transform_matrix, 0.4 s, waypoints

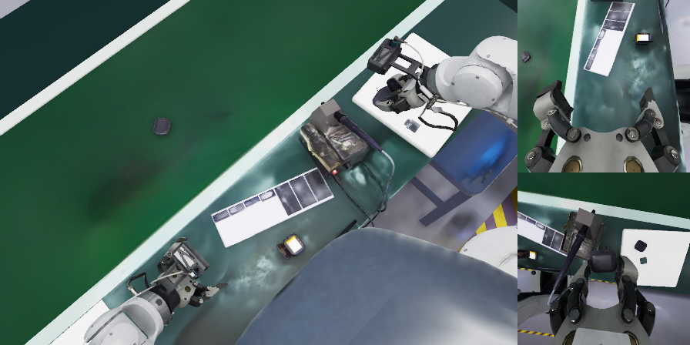R 335 -501 224, 49 8 -87, 17 -99 0, 47. L 359 21 106, 14 -81 -57, -99 -6 -15, 121. Camera 189 18 1017, 25 -23 -94, -68 -73 0
right matrix: 0.857 0.165 0.488 0.335 0.143 -0.986 0.084 -0.501 0.495 -0.002 -0.869 0.224; gripper: 0.047
left matrix: -0.082 -0.987 0.136 0.359 -0.584 -0.063 -0.809 0.021 0.807 -0.146 -0.572 0.106; gripper: 0.121

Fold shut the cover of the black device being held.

right matrix: 0.862 0.039 0.505 0.339 0.032 -0.999 0.023 -0.535 0.505 -0.003 -0.863 0.191; gripper: 0.037
left matrix: -0.083 -0.987 0.136 0.359 -0.584 -0.063 -0.809 0.021 0.808 -0.147 -0.571 0.106; gripper: 0.120
